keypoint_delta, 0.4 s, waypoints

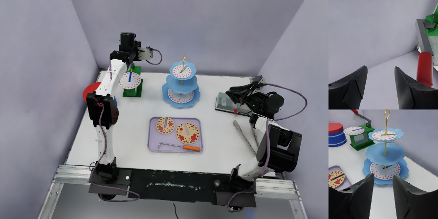R 334 647 561, -75 -12 65, 66 0 75, 31. L -199 600 811, 0 46 89, 0 89 -46, 46. Camera 921, 1 83 56, 100 -1 0

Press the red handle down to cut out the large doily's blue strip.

R500500500496500496502498503 L499526483501523477501523494
